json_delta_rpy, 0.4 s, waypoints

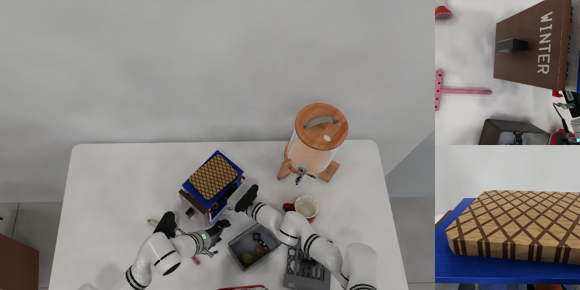R 508 33 93, 63 60 -49, 69 -72 1, 30. L 330 23 166, 34 -43 -83, 63 -55 54, 48. Camera 55 46 1328, 44 -2 -90, -7 -100 -1

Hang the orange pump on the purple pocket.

{"right": {"position": {"x": 0.3, "y": 0.7, "z": -9.1}, "rotation": {"roll": -0.1, "pitch": -0.1, "yaw": 0.3}, "grip": 0.00}, "left": {"position": {"x": -0.1, "y": 0.1, "z": -0.1}, "rotation": {"roll": -0.1, "pitch": -0.1, "yaw": 0.0}, "grip": 0.79}}
